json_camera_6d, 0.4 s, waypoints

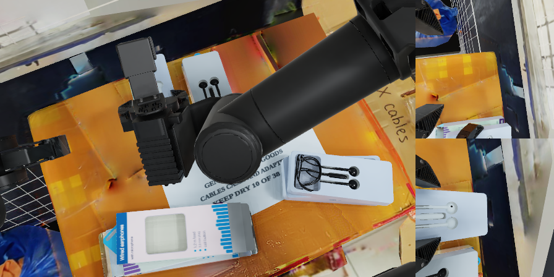R -95 -69 707, -18 -30 94, 96 -25 10, 71. L -257 22 540, -12 -7 99, 96 -25 10, 96. Camera 698, 0 -35 -94
{"right": {"position": [-0.095, -0.069, 0.707], "rotation": [-0.207, -0.919, -0.335, 0.962, -0.254, 0.104], "gripper": 0.071}, "left": {"position": [-0.257, 0.022, 0.540], "rotation": [-0.244, -0.965, -0.099, 0.962, -0.254, 0.098], "gripper": 0.096}}

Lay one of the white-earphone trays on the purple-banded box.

{"right": {"position": [-0.095, -0.066, 0.712], "rotation": [-0.200, -0.918, -0.342, 0.964, -0.248, 0.101], "gripper": 0.031}, "left": {"position": [-0.259, 0.020, 0.538], "rotation": [-0.249, -0.963, -0.103, 0.961, -0.259, 0.101], "gripper": 0.097}}
